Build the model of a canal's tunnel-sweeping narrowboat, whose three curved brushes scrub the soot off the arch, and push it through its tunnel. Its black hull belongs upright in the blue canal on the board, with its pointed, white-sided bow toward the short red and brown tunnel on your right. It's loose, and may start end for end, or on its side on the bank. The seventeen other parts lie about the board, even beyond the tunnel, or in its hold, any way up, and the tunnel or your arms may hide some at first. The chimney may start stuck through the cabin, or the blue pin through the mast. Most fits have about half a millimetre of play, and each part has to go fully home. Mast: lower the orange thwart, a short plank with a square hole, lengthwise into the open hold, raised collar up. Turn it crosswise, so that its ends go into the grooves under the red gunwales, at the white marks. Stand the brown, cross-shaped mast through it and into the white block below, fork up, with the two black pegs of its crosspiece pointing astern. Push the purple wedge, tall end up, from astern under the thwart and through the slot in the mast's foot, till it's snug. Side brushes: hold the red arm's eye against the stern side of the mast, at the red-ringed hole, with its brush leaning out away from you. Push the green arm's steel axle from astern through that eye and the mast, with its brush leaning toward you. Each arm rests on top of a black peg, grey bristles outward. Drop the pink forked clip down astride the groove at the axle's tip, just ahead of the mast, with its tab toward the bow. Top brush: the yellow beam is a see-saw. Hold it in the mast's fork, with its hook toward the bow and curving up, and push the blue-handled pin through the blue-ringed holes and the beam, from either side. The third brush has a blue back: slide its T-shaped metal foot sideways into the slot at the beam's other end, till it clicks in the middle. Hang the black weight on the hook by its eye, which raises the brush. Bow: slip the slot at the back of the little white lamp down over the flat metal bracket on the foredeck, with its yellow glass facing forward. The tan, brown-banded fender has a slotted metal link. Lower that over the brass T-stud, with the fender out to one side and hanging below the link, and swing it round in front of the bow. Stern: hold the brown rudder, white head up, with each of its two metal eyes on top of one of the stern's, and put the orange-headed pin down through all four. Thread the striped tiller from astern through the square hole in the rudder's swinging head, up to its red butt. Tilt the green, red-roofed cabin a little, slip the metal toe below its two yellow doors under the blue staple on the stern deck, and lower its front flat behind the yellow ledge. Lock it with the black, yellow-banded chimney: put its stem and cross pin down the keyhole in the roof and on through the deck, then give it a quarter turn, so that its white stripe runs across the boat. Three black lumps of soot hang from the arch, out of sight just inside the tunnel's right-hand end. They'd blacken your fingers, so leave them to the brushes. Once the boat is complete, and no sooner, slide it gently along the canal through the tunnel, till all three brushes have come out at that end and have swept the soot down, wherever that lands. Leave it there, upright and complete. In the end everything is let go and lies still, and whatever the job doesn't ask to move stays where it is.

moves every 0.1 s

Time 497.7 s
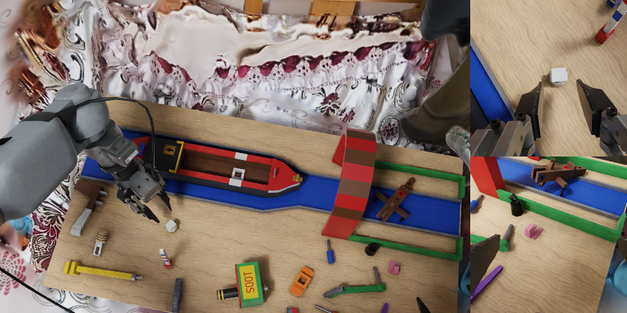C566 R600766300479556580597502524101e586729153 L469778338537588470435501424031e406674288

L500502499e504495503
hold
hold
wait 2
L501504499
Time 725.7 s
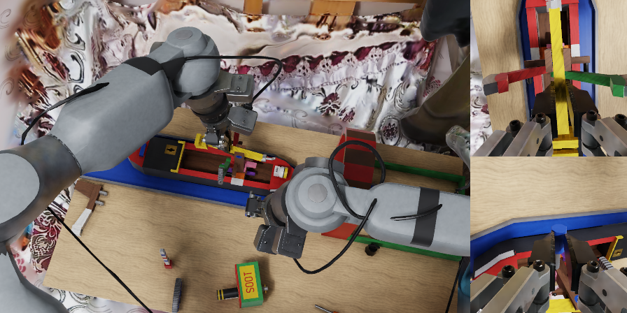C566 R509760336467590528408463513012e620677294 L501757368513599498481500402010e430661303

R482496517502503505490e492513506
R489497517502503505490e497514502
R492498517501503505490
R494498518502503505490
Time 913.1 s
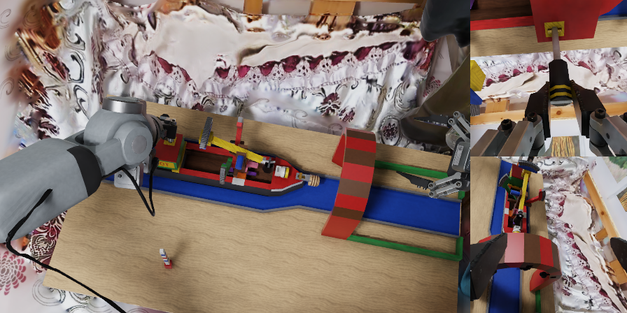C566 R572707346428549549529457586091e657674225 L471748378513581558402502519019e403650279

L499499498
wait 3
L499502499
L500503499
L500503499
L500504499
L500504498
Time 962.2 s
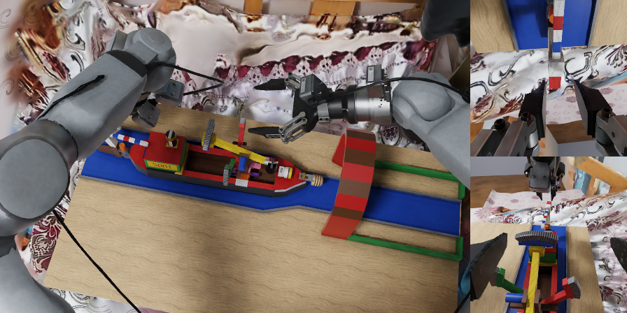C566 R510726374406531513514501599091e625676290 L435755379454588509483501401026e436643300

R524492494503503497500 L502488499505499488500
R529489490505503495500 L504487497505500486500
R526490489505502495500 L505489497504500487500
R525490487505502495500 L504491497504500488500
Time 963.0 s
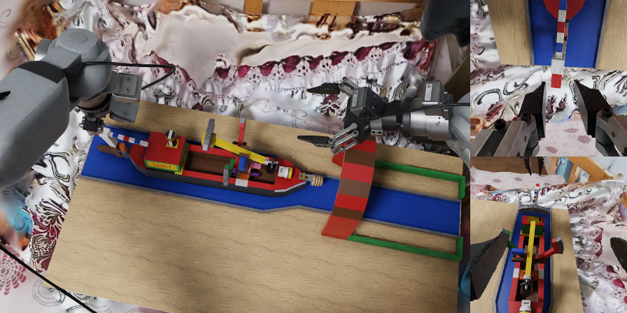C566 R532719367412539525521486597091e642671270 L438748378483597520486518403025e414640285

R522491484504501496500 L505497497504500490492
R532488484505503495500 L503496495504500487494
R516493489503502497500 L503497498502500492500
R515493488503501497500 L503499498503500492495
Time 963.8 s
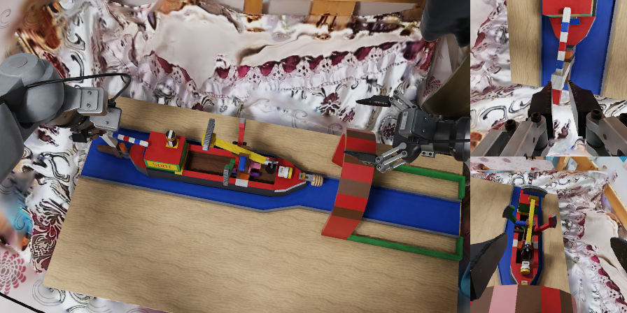C566 R552713357418545535525474593091e653672249 L440748375509595529492530405014e399647273

R522492483504502496500 L505501497504500489495e481517484
R530488482505503496500 L502504495504499487500e477522479
R516491489504501497500 L502504496502500492500
R515492488504502496500 L504504497503500492500
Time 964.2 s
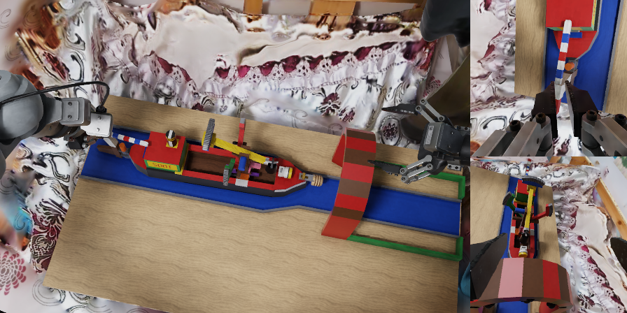C566 R561711352422547541527467590091e656673238 L442748374522591534497536407010e393653266

R523491484505503495500 L506505497505500488500
R525489485505503496500 L502509494503500488500
R517491489505502496500 L503511494504500486491
R513493490505502496500 L505511496506500483491
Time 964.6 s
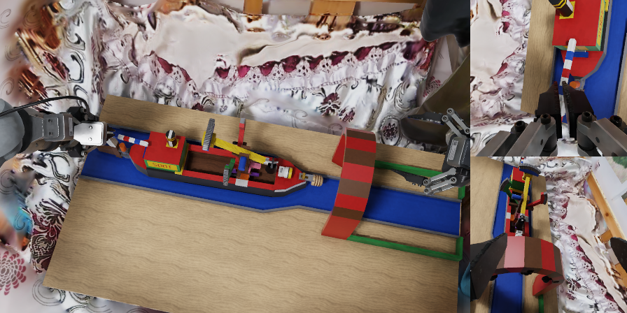C566 R570708347427549547528459587091e657676228 L445750373539582541503543410002e388659261

R507495494503501497500 L503519493505499482500
R501497497 L503521494505499482500
R498499499 L502522496505499482500
L501525496505499482500
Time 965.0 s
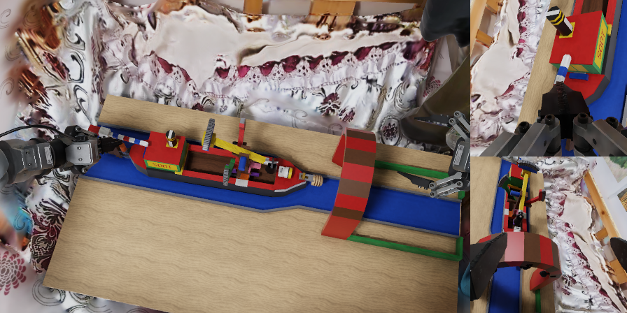C566 R572707346428549548528457586091e657676225 L448756372560564548516549414000e385668257

L501527498505499482500e500527506
L500530498504499482500e503531511
L501531501505499482500
L501531502504499485500
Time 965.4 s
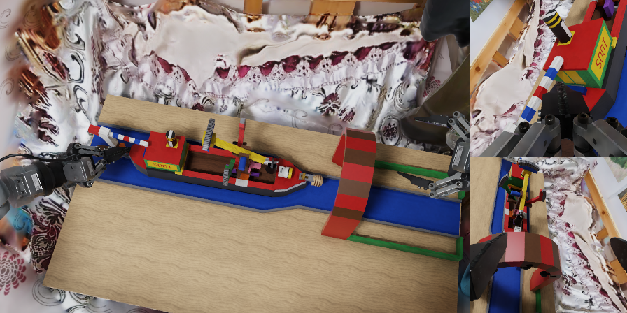C566 R572707346428550548528457586091e657676225 L450765372574541553529551419000e386679262

L499525500502499492500
L502514504501499497500e501528496
L507505508
L508504509
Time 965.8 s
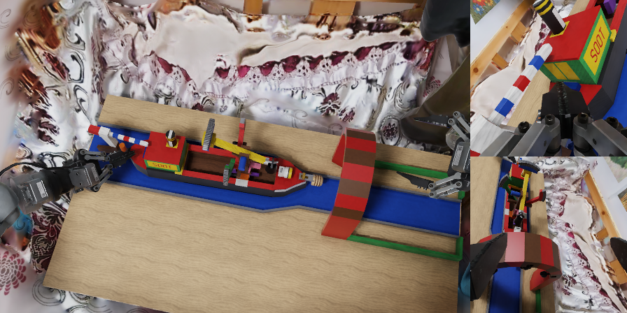C566 R572707346428550548528457586091e657676226 L453770373576537554532551420000e388689263

L507505507
L503504504e501510498
L503503503e500511496
L502502504
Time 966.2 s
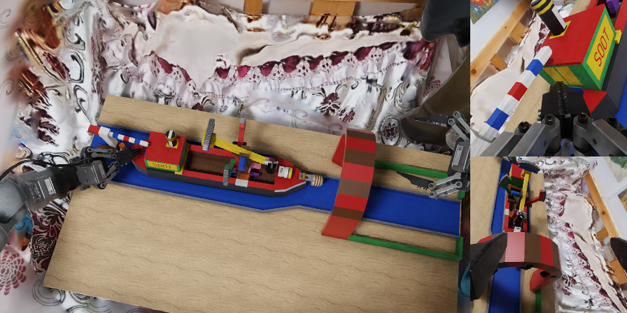C566 R572707346428550548528457586091e657676226 L455772375576537554532551420000e389692264

L503502504
L504503504
L503503503
L501503502e500510496
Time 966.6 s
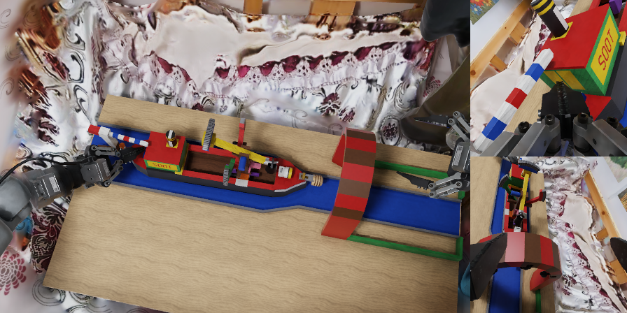C566 R572707346428550548528457586091e657676226 L457772376576537553532551420000e389693265

L499502501e499510495
L498500501
L497501501
L497501500
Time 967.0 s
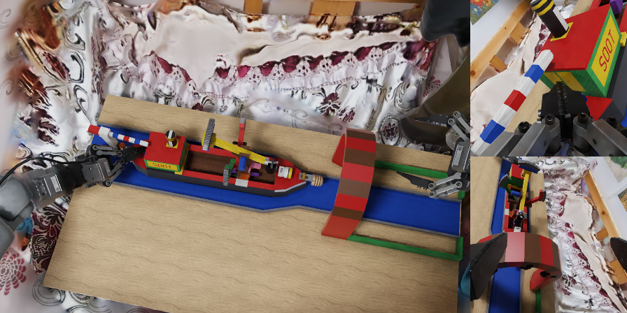C566 R572707346428550548528457586091e657676226 L457772376576537554532551420000e389695263

L497501500
L498501500
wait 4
L502501500
L503501499
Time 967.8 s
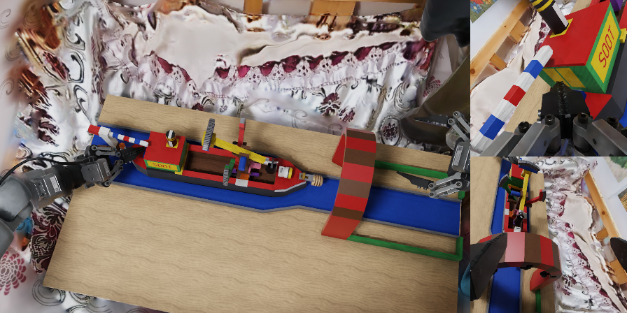C566 R572707346428550548528457586091e657676226 L457773376576537554532551420000e389695263

L506500498
L508500498
L510499497e499507494
L512500496e498508493
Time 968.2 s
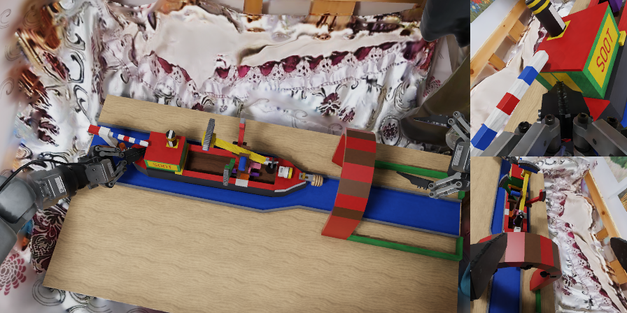C566 R572707346428550548528457586091e657676226 L458773376575538554532551420000e389696262

L517498495
L522498494
L523498493
L522499493
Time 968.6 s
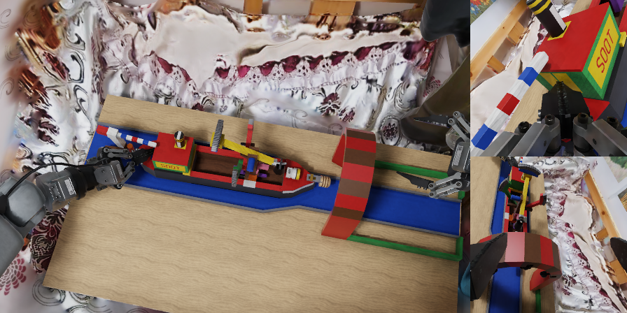C566 R572707346428550548528457586091e657676226 L463773376575538555533551421000e389697261

L522499492e500508496
L523499492e500509496
L523498492
L523498492
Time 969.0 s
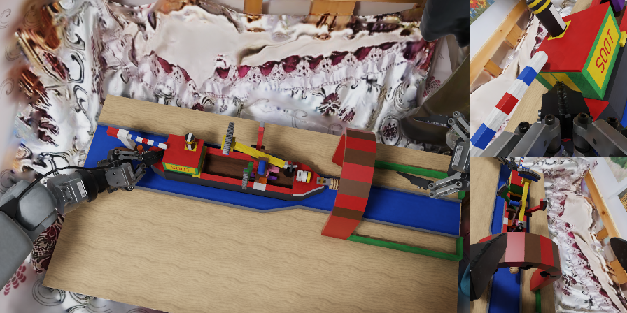C566 R572707346428550548528457586091e657676226 L469773374574538555533551421000e388699260

L523498492
L523499492
L518499494
L517499494
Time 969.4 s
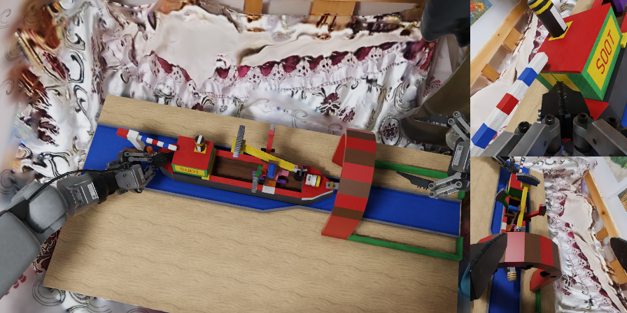C566 R572707346428550548528457586091e657676226 L473773373575538555533551421000e389699260

L516499494e501507498
L516499494e501508498
L516499494
L515499494
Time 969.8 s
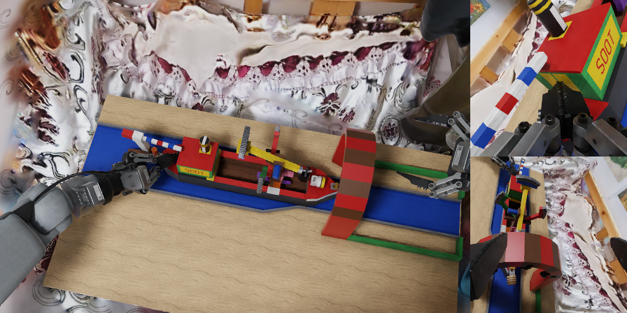C566 R572707346428550548528457586091e657676226 L476773373575538555533551421000e389701259

L515499494
L515499494
L512499495
L510499495
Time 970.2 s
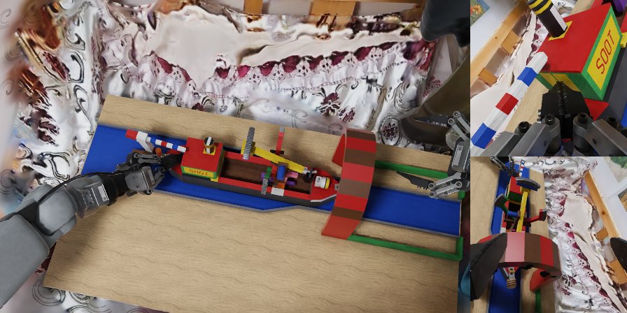C566 R572707346428550548528457586091e657676226 L478773372575538555533551421000e389701260

L508499496
L508499496
L508499496
L508499496
L506499497
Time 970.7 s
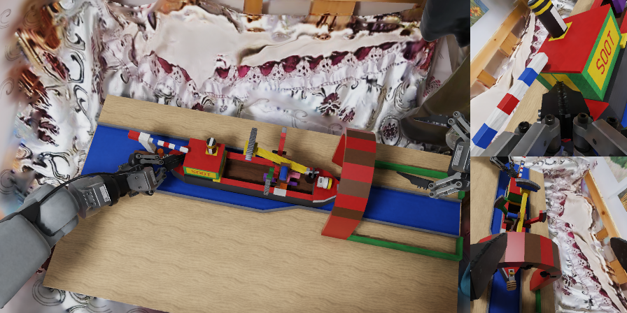C566 R572707346428550548528457586091e657676226 L479773372575537554532551420000e389701260

L503500498
hold
hold
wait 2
L503500499
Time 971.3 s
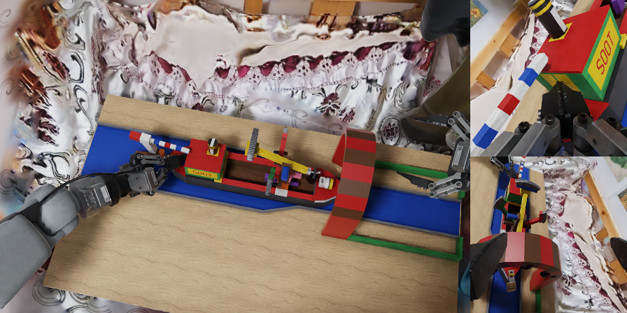C566 R572707346428550548528457586091e657676226 L480773372576537554532551420000e389701260

L504500498
L507500498
L508500498
L510500497
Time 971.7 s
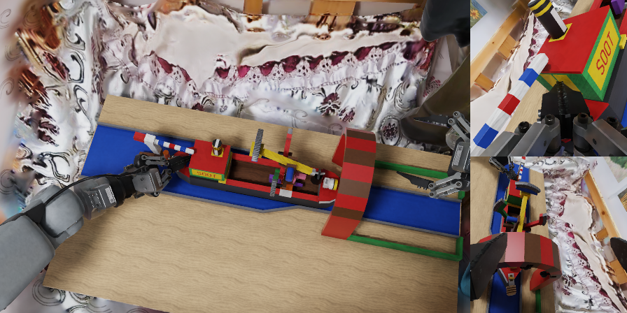C566 R572707346428550548528457586091e657676226 L483772371576537554532551420000e389701260

L510500497
L509500497
L509500498
L509501498
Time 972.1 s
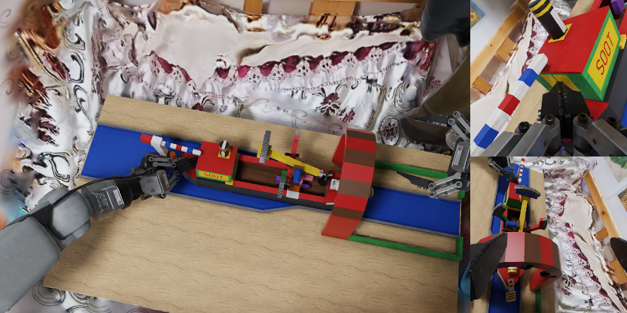C566 R572707346428550548528457586091e657676226 L486772370576537554532551420000e390702261

L510501498
L509501497
L509500498
L509500498
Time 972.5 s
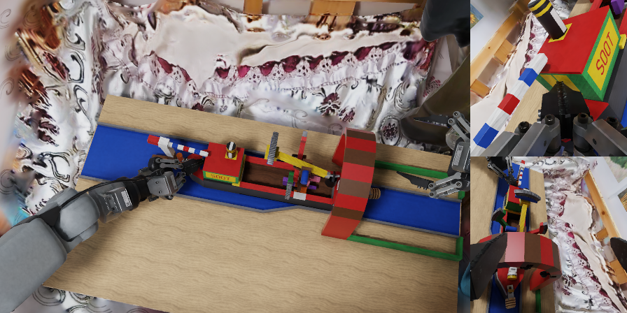C566 R572707346428550548528457586091e657676226 L490772369576537554532551420000e390703261

L509500498e501506498
L509500498e501507498
L509500498
L509499498
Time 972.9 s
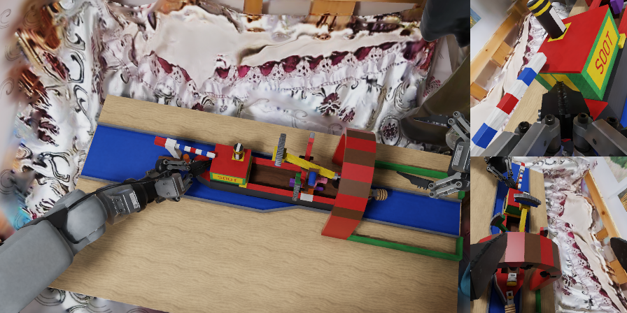C566 R572707346428550548528457586091e657676226 L493773368576537554532551420000e391704261

L509499498
L509499499
L510500499
L509500498
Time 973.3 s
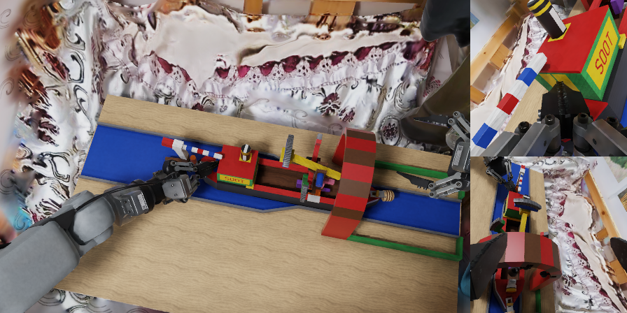C566 R572707346428550548528457586091e657676226 L497773368576537554532551420000e392705262

L509500498
L509500498
L509500498
L505500499
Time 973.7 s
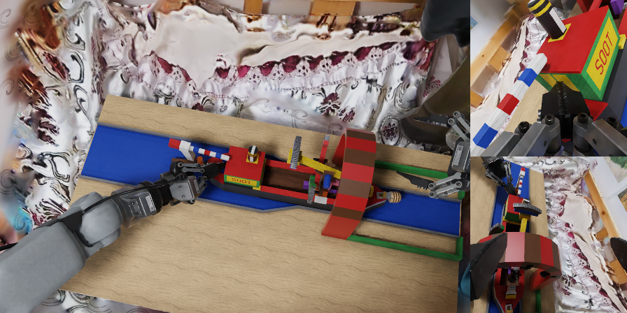C566 R572707346428550548528457586091e657676226 L501772367576537554532551420000e392706263

L504500499
L504501500
L506500499
L506500499
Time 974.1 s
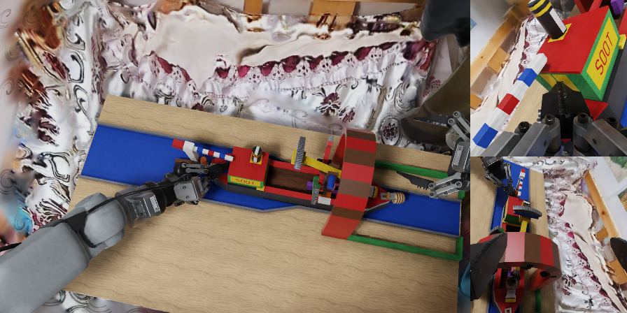C566 R572707346428550548528457586091e657676226 L503772367576537554532551420000e393706263

L505500499
L503501499
hold
hold
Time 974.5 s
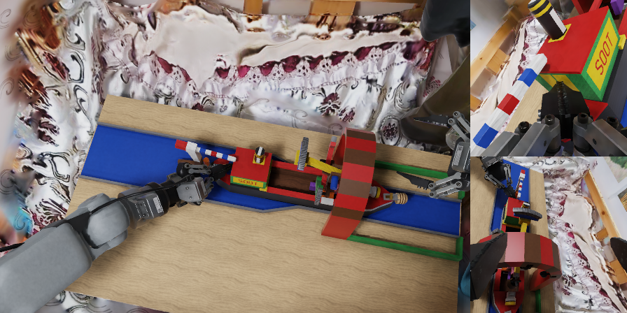C566 R572707346428550548528457586091e657677225 L504772366576537554532551420000e393707263

hold
R503508499
R506516498
R512528495501501496491
R516534494502502493491
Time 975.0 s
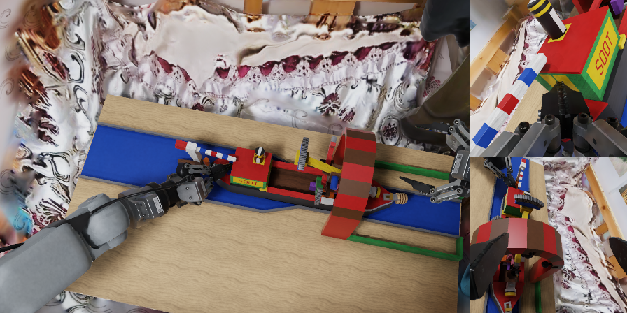C566 R575714346430551550527454585087e658677223 L504772366576537554532551420000e393707263

R513534491502502493493
R513534491502502493473
R513534490502502492475
R514535490502502491482
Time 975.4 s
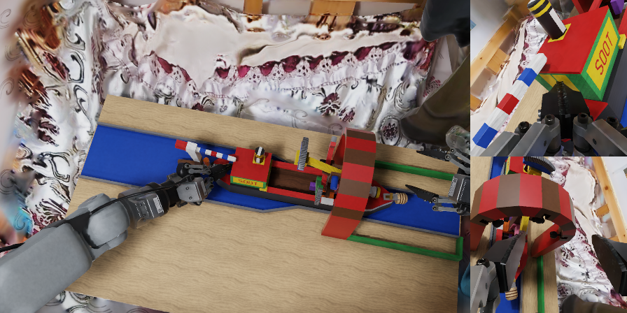C566 R581727343439557555524447581061e657679217 L504772366576537554532551420000e393707263

R507522493501500494495
R507522493501500495475
R511528494503501493476
R514536490502502492483
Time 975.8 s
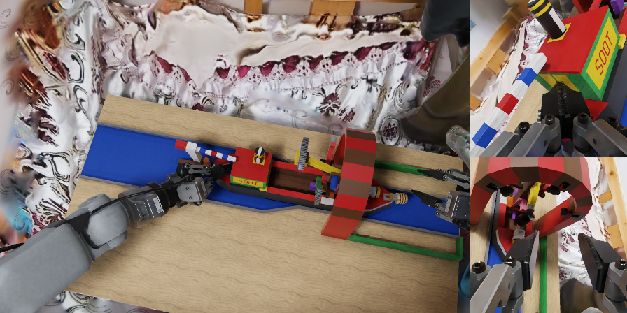C566 R586738341446561558519442579037e657680213 L504772366576537554532551420000e393707263

R507523492501501495495
R507523494501501495495
R510530495503502492500
R512538492502502491500
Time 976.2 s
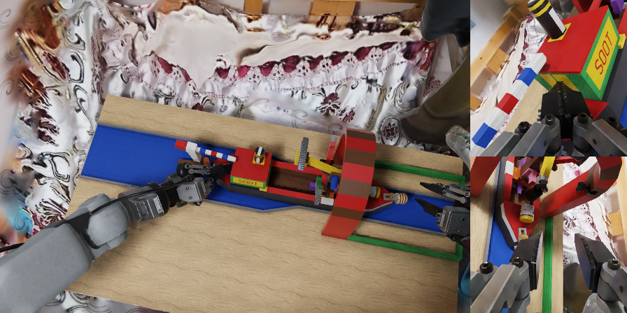C566 R590748340454563562515436576032e657680211 L504773366576537554532551420000e393707263

R506525493500501495500e500494499
R506524496501501494500e500493503
R509530499503502490500
R508537496502502490500
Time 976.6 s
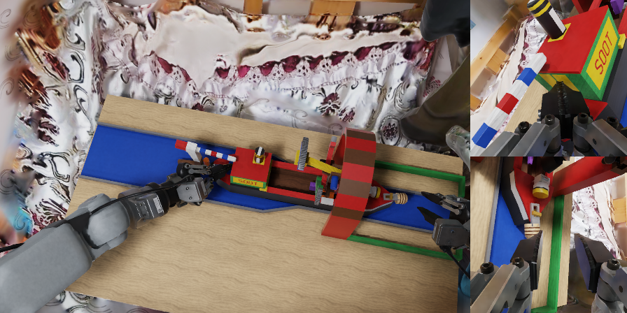C566 R595759340463565566509432573031e657678212 L504773366576537554532551420000e393707263

R503525496501501495500
R501521499500501497500
R501520504500501497500
R501521503500500497500
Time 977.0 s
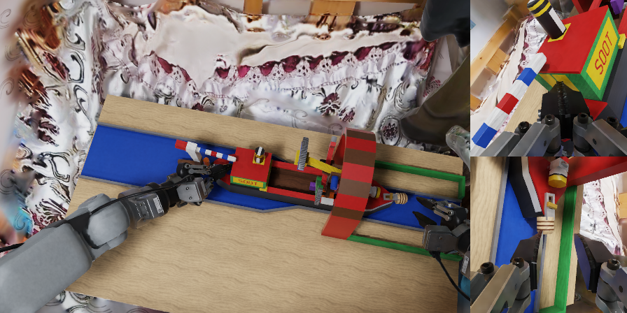C566 R595767341467566567506430571031e657678216 L504773366576537554532551420000e393707263

R503517503
R503515502500501498500
R503510501
R501508501
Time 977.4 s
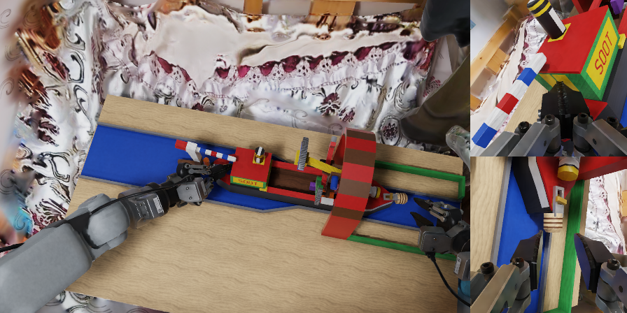C566 R595771342469566568505429571031e658678220 L504773366576537554532551420000e393707263

R501507503
R500507503
R500507502
R500507503
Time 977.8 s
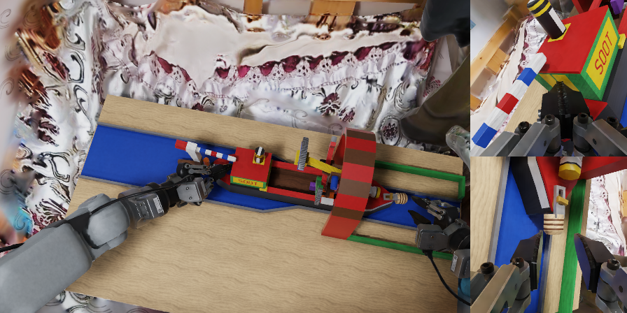C566 R594773344469566568505429571031e658679222 L504773366576537554532551420000e393707263

R500507502
R502505501
R502503499
R501502499
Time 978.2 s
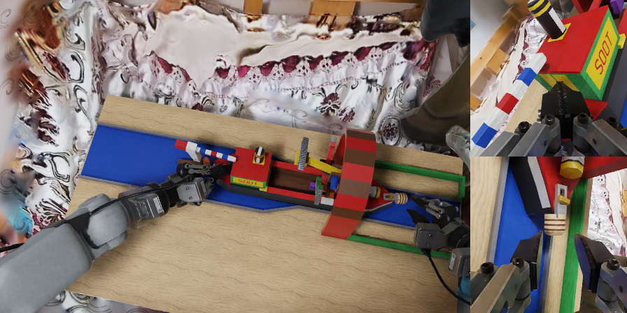C566 R594774344469566568505430571031e658679224 L504773366576537554532551420000e393707263

R501502499
R501502499
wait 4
R498503502500500499500
R496506505
R495508507
